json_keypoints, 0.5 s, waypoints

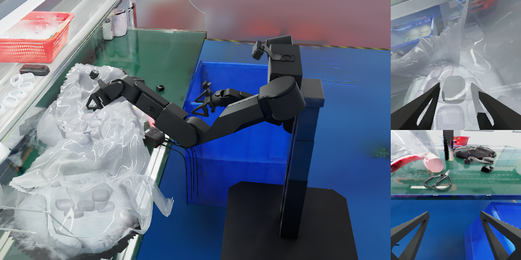R 368 -227 4, 92 0 -39, 1 -100 1, 99. L 729 119 190, 80 -1 -60, -15 -97 -18, 59. Camera 103 1563 1107, 12 -82 -56, -99 -15 0
{"right": {"points": [257.0, -227.1, 50.4, 367.3, -167.5, 3.3, 368.0, -286.8, 4.9]}, "left": {"points": [632.8, 120.1, 262.0, 722.7, 80.4, 182.6, 734.6, 157.3, 197.1]}}

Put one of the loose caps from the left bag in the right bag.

{"right": {"points": [256.9, -227.1, 50.4, 367.3, -167.1, 3.1, 367.9, -287.1, 4.8]}, "left": {"points": [605.7, 156.3, 317.7, 699.9, 109.6, 247.3, 712.3, 188.5, 257.6]}}
